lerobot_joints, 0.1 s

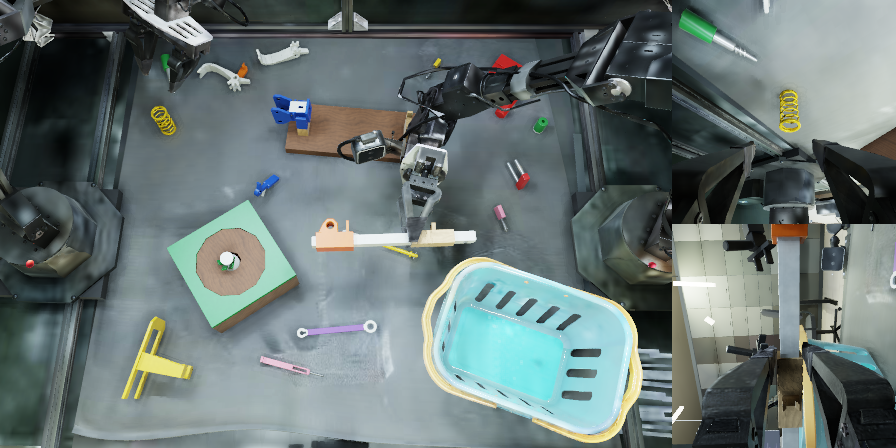R joints -31 28 25 78 98 -55, -24 -93 145, -97 26 -1, 1 0 -100, 18. L joints 57 17 7 0 94 1, 257 305 108, -41 27 -87, -57 -82 1, 50. Camera -248 -5 862, 32 2 -95, 2 -100 -2
{"right_j1.pos": -30.8, "right_j2.pos": 28.0, "right_j3.pos": 25.1, "right_j4.pos": 77.6, "right_j5.pos": 98.2, "right_j6.pos": -55.1, "right_grip.pos": 30, "left_j1.pos": 57.1, "left_j2.pos": 17.3, "left_j3.pos": 7.2, "left_j4.pos": 0.1, "left_j5.pos": 94.4, "left_j6.pos": 0.9, "left_grip.pos": 82}

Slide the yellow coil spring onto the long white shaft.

{"right_j1.pos": -30.8, "right_j2.pos": 28.0, "right_j3.pos": 25.1, "right_j4.pos": 77.6, "right_j5.pos": 98.2, "right_j6.pos": -55.1, "right_grip.pos": 0, "left_j1.pos": 57.1, "left_j2.pos": 17.4, "left_j3.pos": 9.3, "left_j4.pos": 0.3, "left_j5.pos": 92.7, "left_j6.pos": 1.0, "left_grip.pos": 80}
